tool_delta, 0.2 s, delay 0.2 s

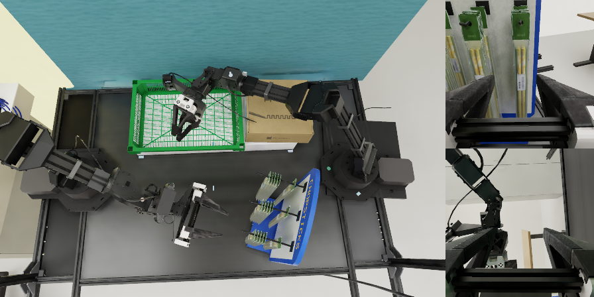R -131 800 319, -48 13 -87, 7 99 11, 55. L -4 755 68, 96 -1 -28, -28 0 -96, 47. Camera 1032, 0 95 33, 100 0 0

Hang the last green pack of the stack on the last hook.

R500500500500500500501 L497504483499499500501
